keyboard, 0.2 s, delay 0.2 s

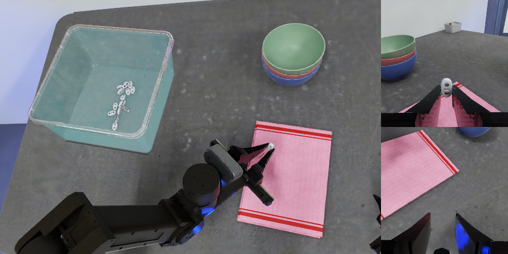R 248 695 213, -27 65 72, 80 -26 54, 25. L 50 712 321, 77 14 62, 62 3 -78, 11. Camera 844, -13 87 48, 99 15 0

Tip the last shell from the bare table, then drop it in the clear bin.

L> x11
